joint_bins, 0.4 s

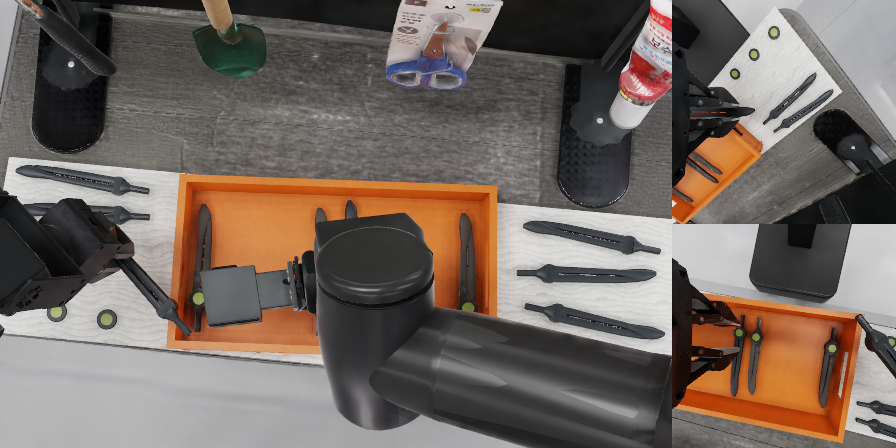R joints -65 -14 103 -84 -17 57 41, 414 -23 61, 4 3 -100, 98 20 5, 30. L joints -27 48 -52 -97 138 3 64, 432 209 92, 19 -17 -97, 72 -64 26, 13. Camera 298 -21 950, 21 2 -98, 9 -100 0

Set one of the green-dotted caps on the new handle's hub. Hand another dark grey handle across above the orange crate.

162 91 78 77 112 153 69 74 124 101 123 130 113 112 142 0
